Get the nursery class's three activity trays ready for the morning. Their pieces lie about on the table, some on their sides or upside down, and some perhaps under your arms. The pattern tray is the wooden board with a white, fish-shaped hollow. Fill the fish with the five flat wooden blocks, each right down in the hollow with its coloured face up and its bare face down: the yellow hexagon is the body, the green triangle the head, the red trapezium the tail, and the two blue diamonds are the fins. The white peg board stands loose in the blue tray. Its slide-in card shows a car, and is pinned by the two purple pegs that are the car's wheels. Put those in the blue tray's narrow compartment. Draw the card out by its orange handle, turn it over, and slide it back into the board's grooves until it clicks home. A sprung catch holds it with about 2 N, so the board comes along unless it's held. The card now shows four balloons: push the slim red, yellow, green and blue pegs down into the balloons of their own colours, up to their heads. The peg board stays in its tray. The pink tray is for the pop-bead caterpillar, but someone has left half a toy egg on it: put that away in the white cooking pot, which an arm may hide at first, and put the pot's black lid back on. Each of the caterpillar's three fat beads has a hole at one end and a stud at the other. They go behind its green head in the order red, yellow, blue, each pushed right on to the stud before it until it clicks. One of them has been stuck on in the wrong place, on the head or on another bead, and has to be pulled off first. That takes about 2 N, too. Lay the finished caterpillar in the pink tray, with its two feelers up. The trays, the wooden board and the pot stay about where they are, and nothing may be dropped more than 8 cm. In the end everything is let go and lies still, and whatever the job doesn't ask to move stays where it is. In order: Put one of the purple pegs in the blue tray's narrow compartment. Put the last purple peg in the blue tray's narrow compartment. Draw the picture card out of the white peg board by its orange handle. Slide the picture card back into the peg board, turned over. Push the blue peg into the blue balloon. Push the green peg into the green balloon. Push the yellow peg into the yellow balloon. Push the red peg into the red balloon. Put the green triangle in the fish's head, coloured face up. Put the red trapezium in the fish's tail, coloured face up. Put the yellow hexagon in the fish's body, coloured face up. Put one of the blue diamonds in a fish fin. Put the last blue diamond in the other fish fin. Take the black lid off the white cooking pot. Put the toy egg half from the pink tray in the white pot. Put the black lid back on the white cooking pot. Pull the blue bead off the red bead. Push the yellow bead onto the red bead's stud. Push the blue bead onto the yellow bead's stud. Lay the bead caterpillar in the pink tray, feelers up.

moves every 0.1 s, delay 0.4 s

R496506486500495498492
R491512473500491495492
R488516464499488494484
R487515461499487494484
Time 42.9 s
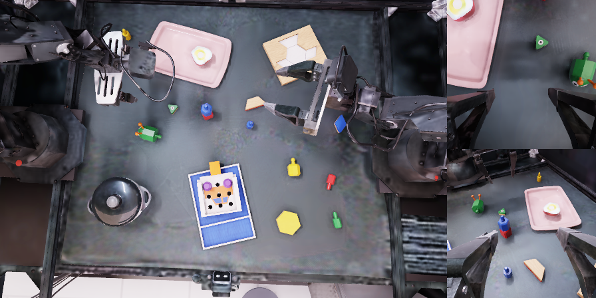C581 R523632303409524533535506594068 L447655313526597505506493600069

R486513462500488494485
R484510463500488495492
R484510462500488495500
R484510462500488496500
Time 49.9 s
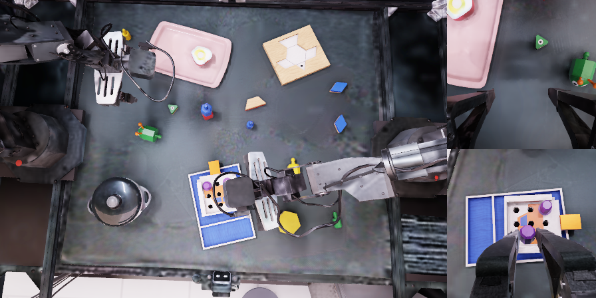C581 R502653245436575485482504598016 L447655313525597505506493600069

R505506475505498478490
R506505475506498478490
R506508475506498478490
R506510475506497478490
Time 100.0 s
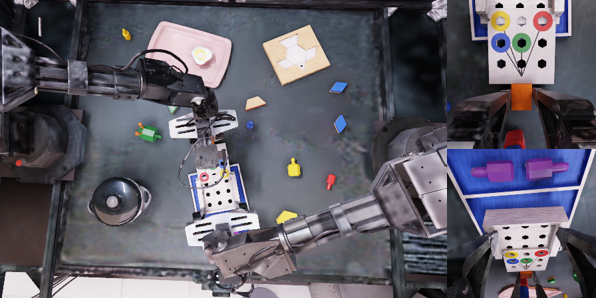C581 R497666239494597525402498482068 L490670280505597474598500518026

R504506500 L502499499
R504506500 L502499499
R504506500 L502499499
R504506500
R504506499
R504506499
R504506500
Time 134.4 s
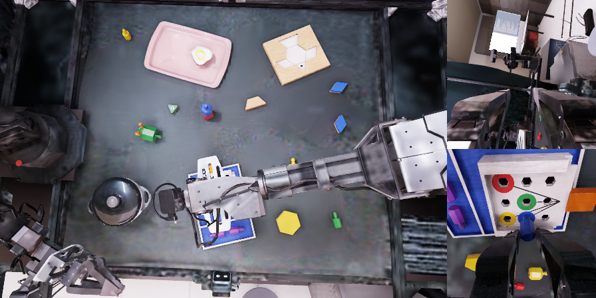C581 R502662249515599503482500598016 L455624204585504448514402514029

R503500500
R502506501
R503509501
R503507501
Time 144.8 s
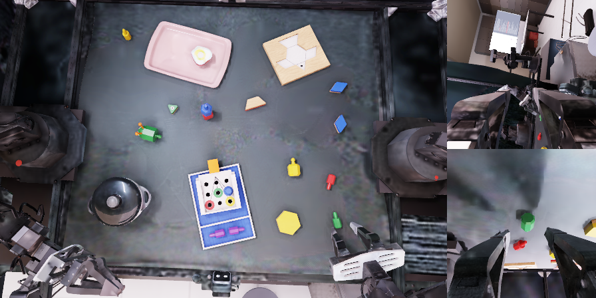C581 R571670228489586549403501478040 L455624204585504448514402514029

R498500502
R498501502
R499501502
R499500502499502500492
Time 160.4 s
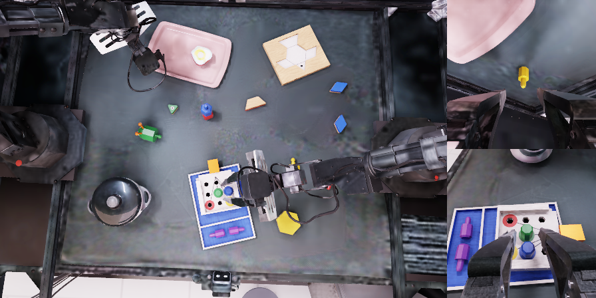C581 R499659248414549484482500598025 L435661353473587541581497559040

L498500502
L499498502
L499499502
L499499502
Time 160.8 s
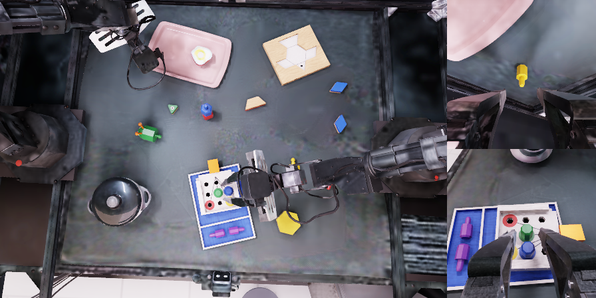C581 R499659248414549484482500598025 L433662354471587540580498560040

L499499502
hold
hold
hold
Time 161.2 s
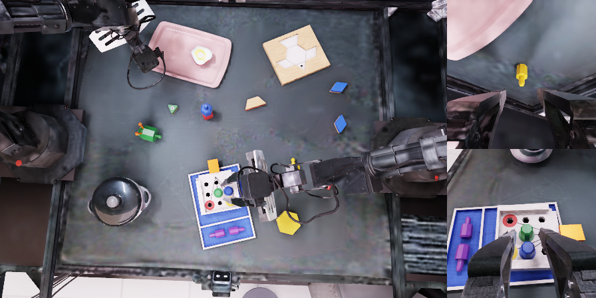C581 R499659248414549484481500598025 L433662354470587540579499561040

R503492506506496497516 L497514502
R505486512512491494516 L494528506
R503486511510493496509 L493525504
R501487513511494496500 L493518501
R502489511514493495500 L495513498
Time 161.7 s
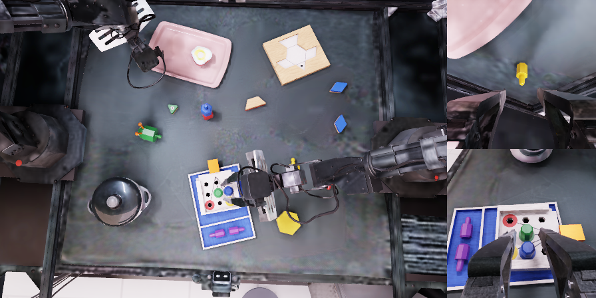C581 R499659248415550483481500598028 L433662355470586540579499561040

R502489511518492494500 L496510497
R502490511520492494500 L496507496
R503492511520492494500 L496504496
R502493510520493494500 L496503496
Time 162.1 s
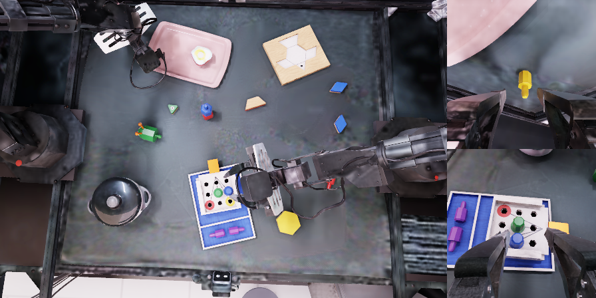C581 R502656251421558483470487595040 L432668357471586541579498561040

R502494509521494495500 L496503496
R501493507522494497500 L496503496
R501492507522493498500 L497502497499499501492
R501493507522494497500 L498501499499499501492
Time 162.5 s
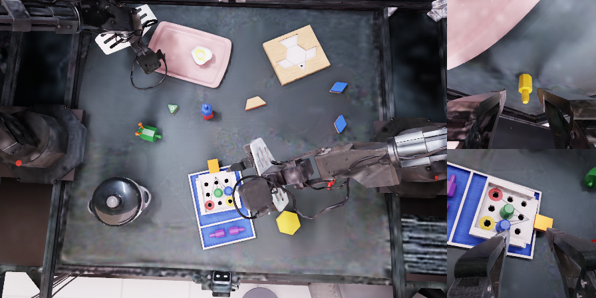C581 R504654256428569490459469586040 L432670358471586541579498561040

R501493507522495498500 L500500500500500501484
R501493506522495498500 L500500500500500500484
R501494506522496499500 L500499501500500500484
R501496506522496499500 L500500500500500500487
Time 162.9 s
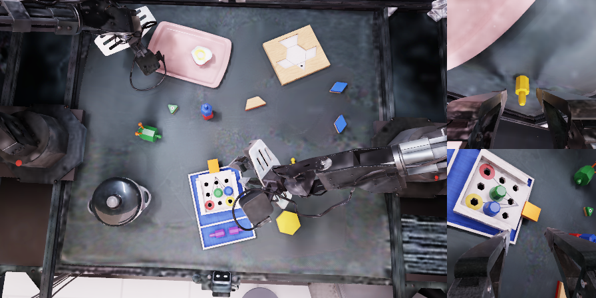C581 R506653260433574504450451572040 L431670357470586540579499561035

R500497506522496500500 L503485497501501498489
R501498506522496500500 L506470495502502496489
R500499504515498500500 L506472495502502496493
R502501504516498500500 L512473491504504490493
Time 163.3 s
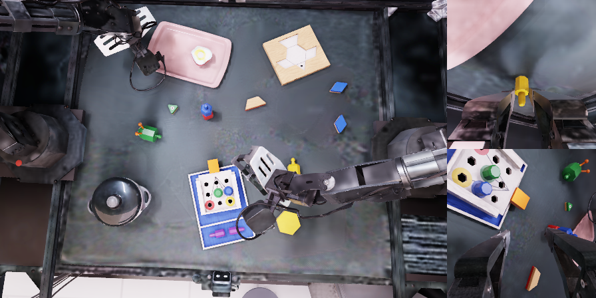C581 R507651263434573520445436553040 L431670357469586540579500561017

R503501506518498500500 L518475484506507484493
R504500507522496500500 L523474481508509481490
R505501507523496500500 L525476480508509480490
R506502507523496501500 L526479479506509479490
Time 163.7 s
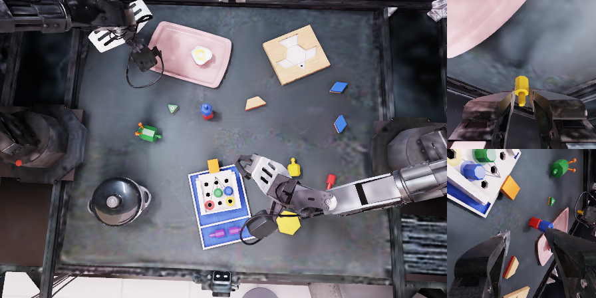C581 R507649265433567533443426535040 L431664356473587542579495561016

R506501507523496502500 L526482478505509479490
R506500507523495502500 L527486476504509478490
R505500508523495502500 L528489474503509478490
R505499509523495503500 L529490473502509478490
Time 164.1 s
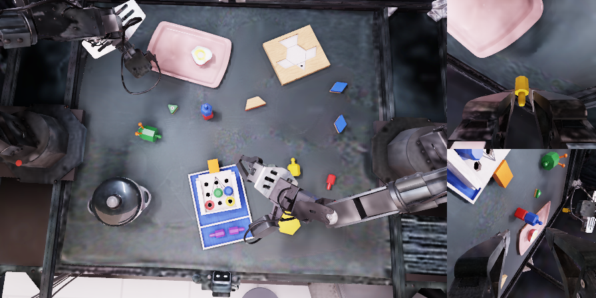C581 R508648268431557545442419513040 L437655350496587550580474553016

R506498509523494504500 L530492472500510479490
R507496510523494504500 L531492472499510479490
R508496511523494504500 L531492471497509478490
R505498508515496503500 L531493469496509479490
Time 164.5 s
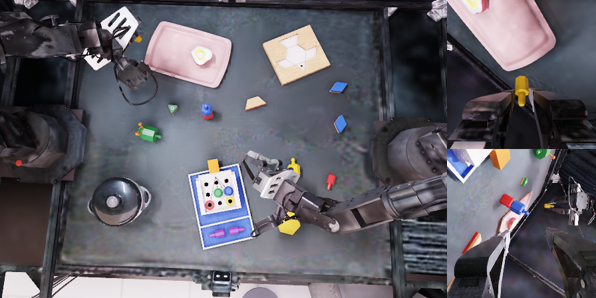C581 R510647271427541554444418488040 L445651342522582552575451545016

R501501504508497502500 L532492468495509479490
R500502504503499501500 L532492467494510479490
R500503504 L532493467493511480490
R500503505 L532492467491510480490
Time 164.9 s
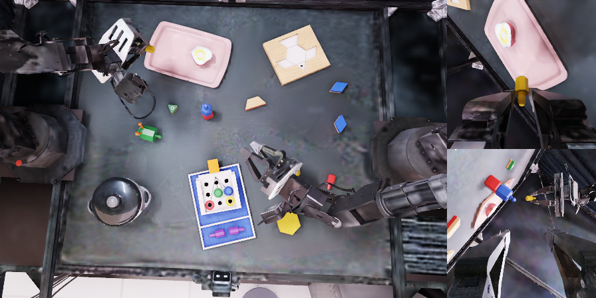C581 R512645274422524558449422464040 L455648333547574548565434539016

R500503505 L532493466489510481490
R499504505 L532494466488510482490
R499504505 L531495465487510483490
R499503504 L531494465486510484490
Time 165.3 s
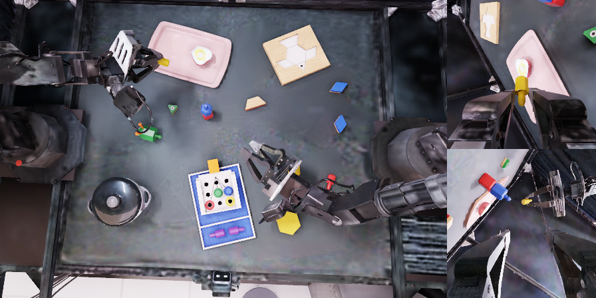C581 R511644274420521556451423459040 L464645323568563536552423537016

R498503504 L531493466485510484490
R498502504 L531492465485511484490
R497502504 L531491466485511485490
R497502503 L532491466484511486490
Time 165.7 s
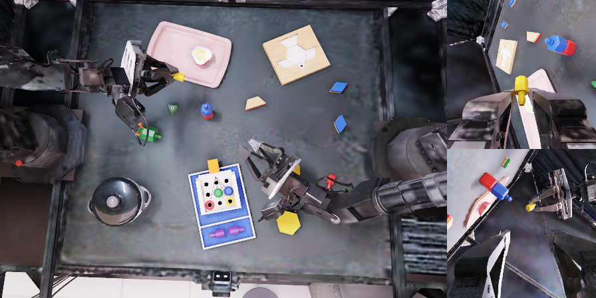C581 R511645275420521556451423459040 L475642313584551520539419543016

R497502503 L533492467483511486490
R496501503 L533498467483511488490
R496502503 L531502469484511490490
R496501503 L524503475488509493490
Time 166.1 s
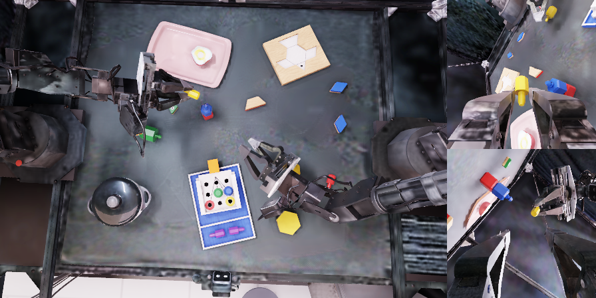C581 R510645276420521557451423459040 L483640302592538502532422554016

R497501503 L519506480490507496490
R497500502 L516508483492505498490
R497500502 L514508485493505498490
R498501501 L512506487494504498490
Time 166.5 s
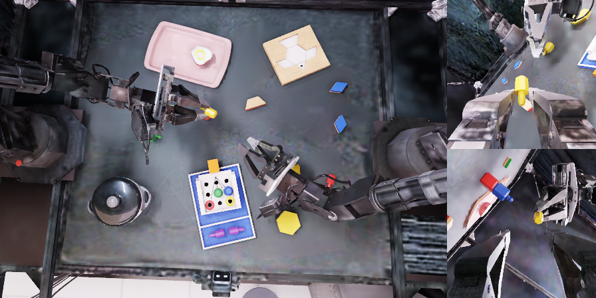C581 R510646276420521557450424459040 L493641292595527484531430564016

R498500501 L510504490495503498490
R498500502 L509503490496503498490
R498499501 L508501490497503498490
R499500501 L508500491497502498490
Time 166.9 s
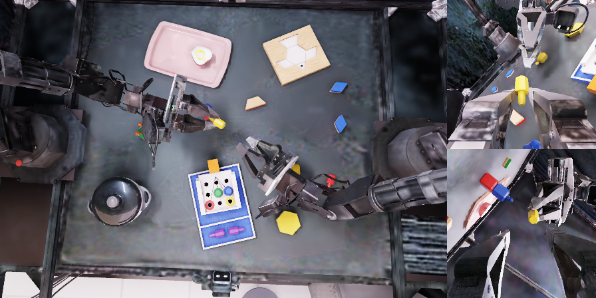C581 R509646276420521556450423459040 L497645287594524477533435568016

L506500491497502498490
L507499492497502498490
L507499493497502498490
L506498493497502498490
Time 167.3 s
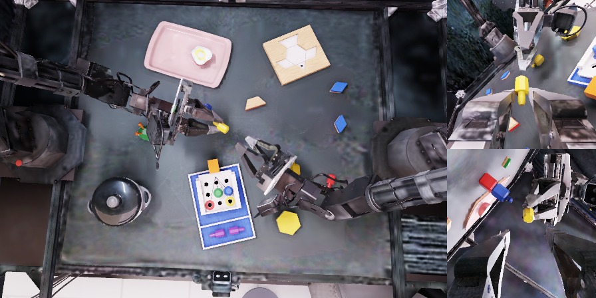C581 R509646277420520557451423459040 L499648285594523474535437570016

L505496494
L504496494
L504496495
L504495495
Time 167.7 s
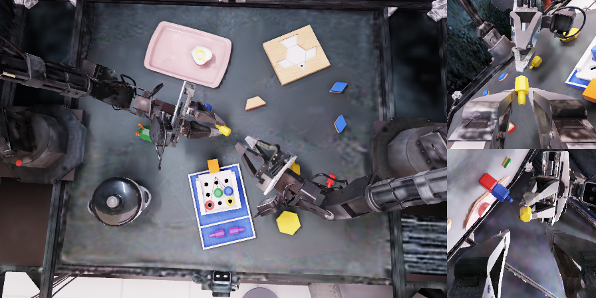C581 R509646277420520557451423459040 L500649284593523472536439571016

L503496495
L502497496
L501499499
hold
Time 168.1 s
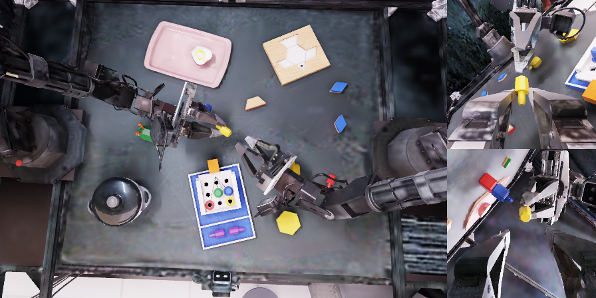C581 R509646277420520557451423459040 L500649284593522472536440571016

hold
hold
hold
hold
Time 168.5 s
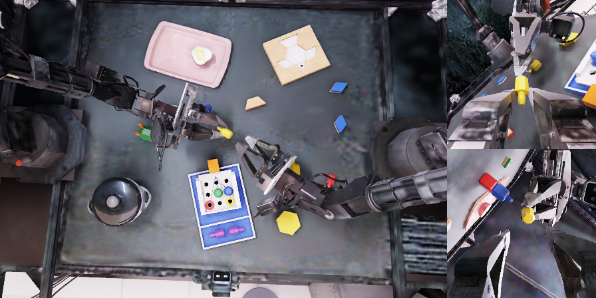C581 R509646277420520557451423459040 L501649283593521470536440571016

hold
R494501503500501499500
R490501506
R488501508500501498500
R489501506
R490501503
R492502503501500499500
R492502503
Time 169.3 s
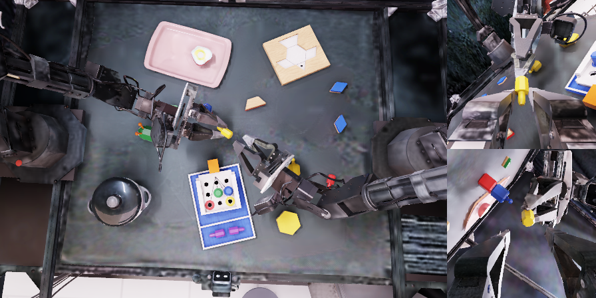C581 R507646278421521558450423460040 L501649283593520470536440571016

R492501504
R492501503
R495501502
R497500500
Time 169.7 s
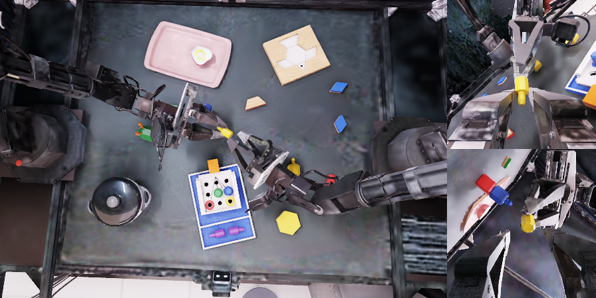C581 R504647280422521558449424459040 L501649283593520470536440571016

R498499500
R498499499
hold
R498499499
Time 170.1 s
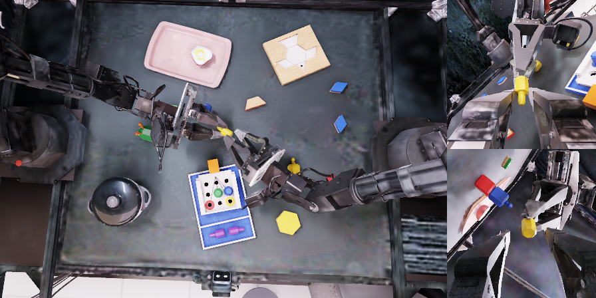C581 R502647281422521558449424459040 L501649283593520470536440571016

R499499500499500500492
R500500501499501500492
R500499500499501500484
R500499500500500500484
R500500499500500500484
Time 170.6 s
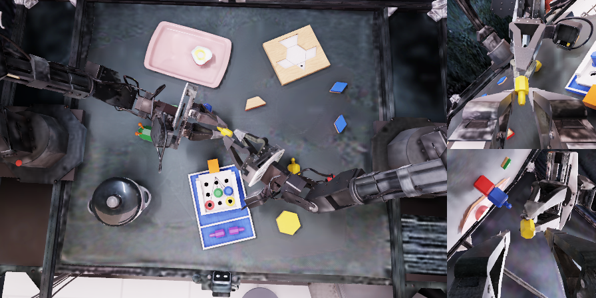C581 R502647281422522558449424459039 L501649283593520470536440571016

R499499499500500500487
R501501500500500500489
R500500500500500500489
R500501500500500500493
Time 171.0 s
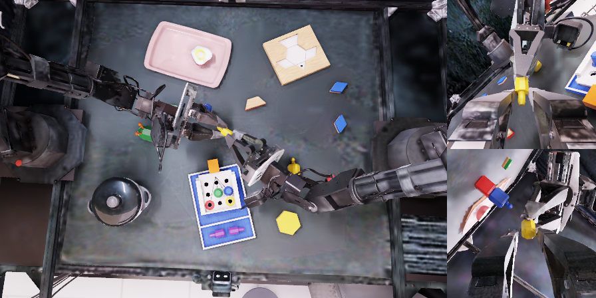C581 R502647281422522558449424460019 L501649283593520470536440571016

R500500500500500500493
R500500500500500500493
R501500500
R500500500
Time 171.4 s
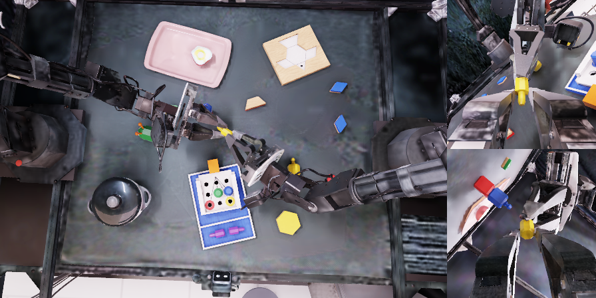C581 R502647281422522558449424460016 L501649283593520470536440571016

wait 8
L500499500500500500514
L500499499501500500514
L500499500500500500511
hold
hold
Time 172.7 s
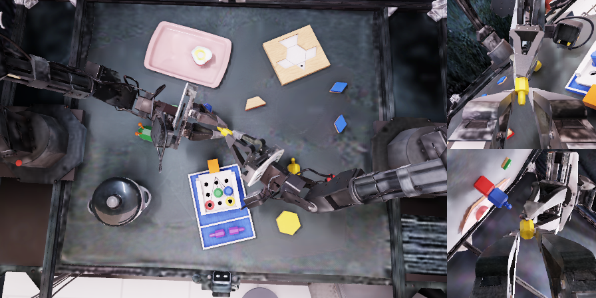C581 R502647281422522558449424460016 L501649283593521470536440571017

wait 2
R508493493500501501490 L492497503
R516487484499502501490 L483496506
R513475478496506501490 L474495509
R507468474493509501490 L470496512
R501470480492509502490 L474496511
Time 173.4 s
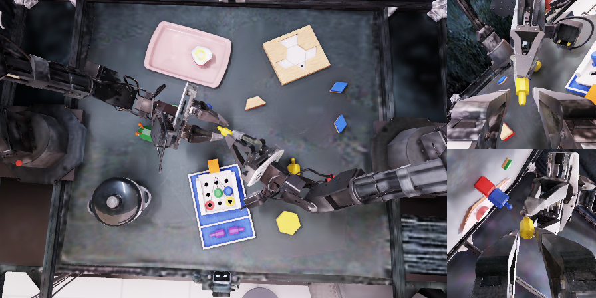C581 R502647281422522559448424460016 L501648283593520470536440571028

R499480480490511498490 L484499507
R499491478488513493490 L493501503
R498497475486512491490 L496503501
R498502475484511489490 L497503502
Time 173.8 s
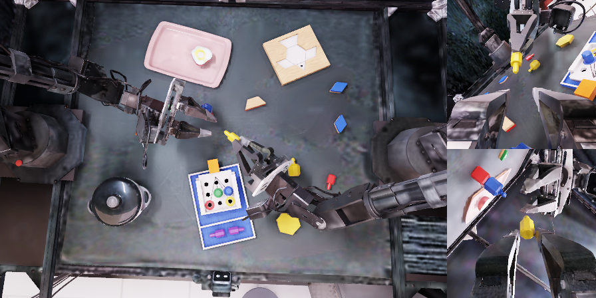C581 R506639276428524564445423468016 L493646285593520470536439570028

R498506477483510488490 L497504502
R498507478483509488490 L497503502
R498506478483508488490 L497503502
R497505480482507488490 L498503502
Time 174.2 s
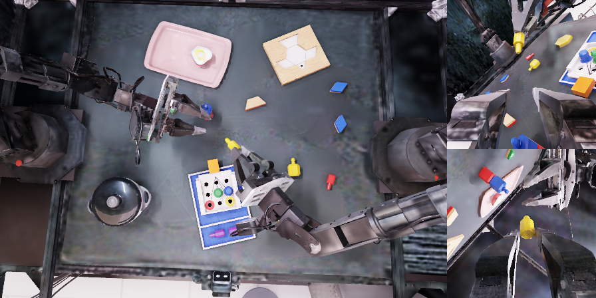C581 R505635270441539570435425487016 L491645285593520470536439570028

R497505480481505488490 L499502501
R496505481480504489490
R496505481480503489490
R496504481480502489490
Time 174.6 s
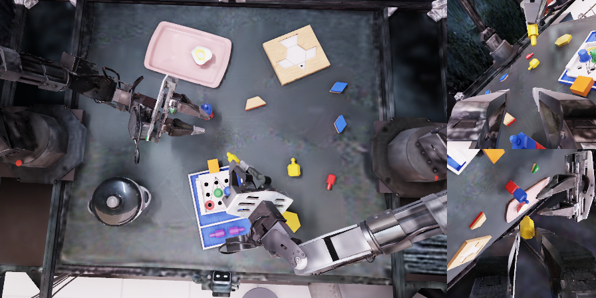C581 R505637263456561566424436509016 L490646286593520470536439571028

R496504481480500490490
R496503481479499490490
R496504481479498490490
R496506481479498490490
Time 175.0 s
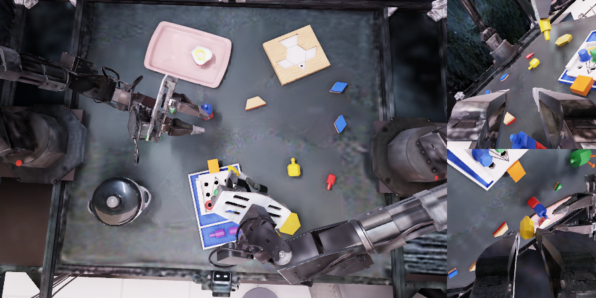C581 R505639258470580551416452526016 L490646286593520470536439571028

R495511480479498490490
R496514478480497490490
R496522480483497490490
R496526482486497491490
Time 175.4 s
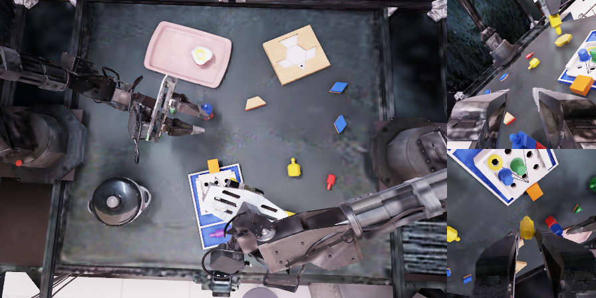C581 R505641252481593530410471533016 L490646286593520470536440571028

R496524485489498492490
R496518488492498494490
R497515492495499497490
R498514494497499499490
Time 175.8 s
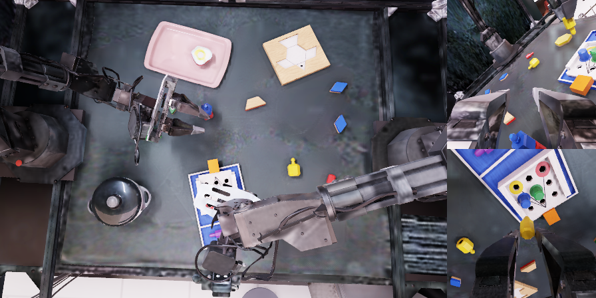C581 R505647247494599509407491535016 L490646286593520470536440571028

R497511495
R499509497
R501509497
R501509497
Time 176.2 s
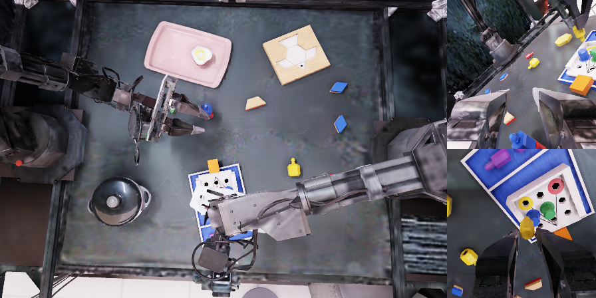C581 R504654244501600502406500533016 L490646286593520470536440571028

R501511498
R501510497
R502510498
R502509498
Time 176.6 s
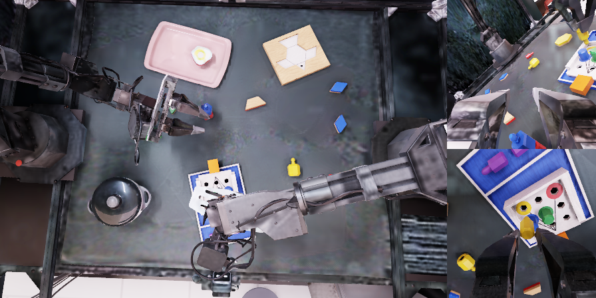C581 R503656243500600501406500533016 L490646286593520470536440571028

R501507498
R501506498
R501504497
R501503498
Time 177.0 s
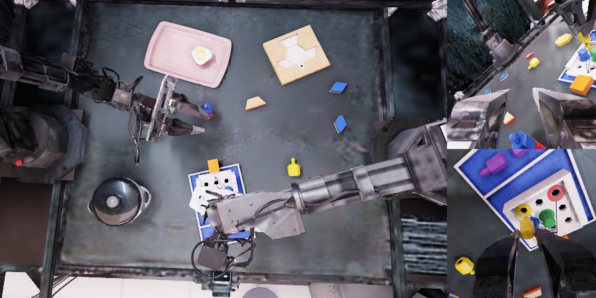C581 R503658243500600501406500533016 L490646286593520470536440571028

R501503497
R501503498
R501502499
hold
hold
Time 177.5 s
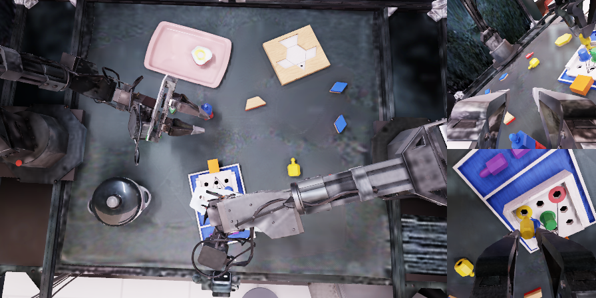C581 R504659243500600500406500533016 L490646286593520470536440571028

hold
R501503499
R502505498501500499490
R502507499
R501507500
R501506499
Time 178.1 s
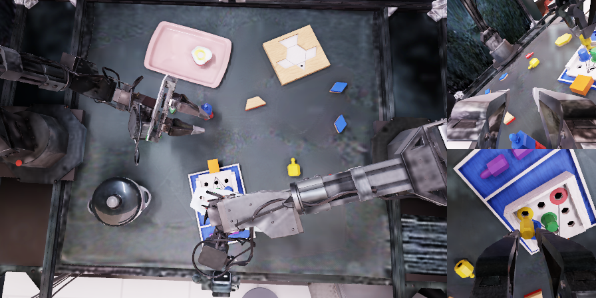C581 R504660243500600500406500533016 L490646286593520470536440571028

R501507499
R500509499
R500511498
R500514499
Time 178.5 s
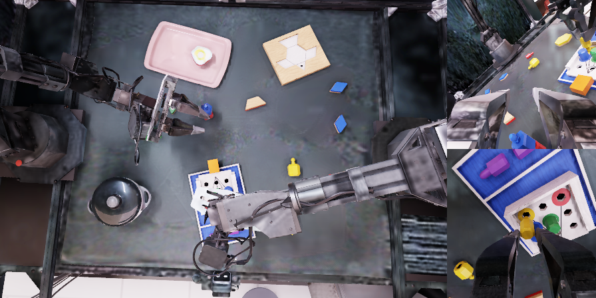C581 R504661243501600500406501533016 L490646286593520470536440571028

R499516499
R501513499
R500503500
hold
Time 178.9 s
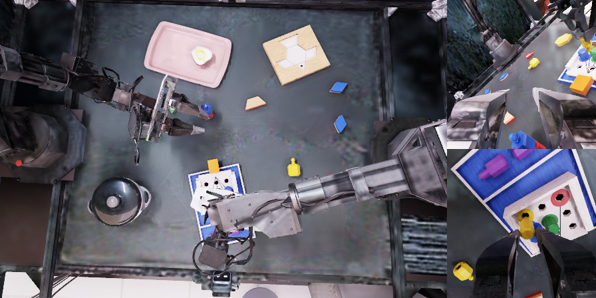C581 R504662243500600500406500533016 L490646286593520470536440571028

hold
hold
hold
R501501500500500501514
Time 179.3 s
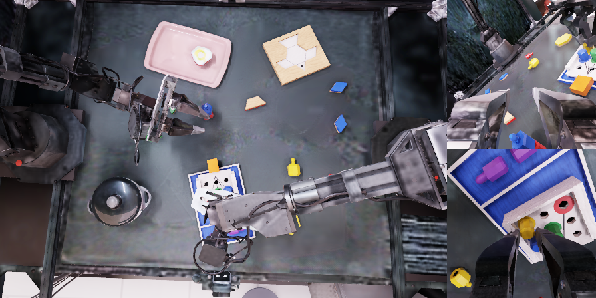C581 R504665243501600501405501533016 L490646286593520470536440571028

R500501500500500501508
R500500500500500501505
R500498498
R501498498
R500498499
R500498499
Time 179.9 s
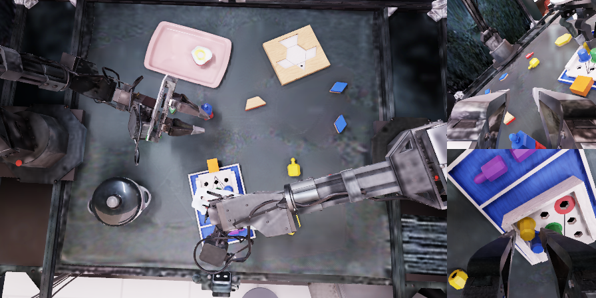C581 R504666243501600501406500533025 L490646286593520470536440571028

R499482499499502500500
R499466499499503500500
R504464501497510502516
R509469503496517503516
R514479506495522502510
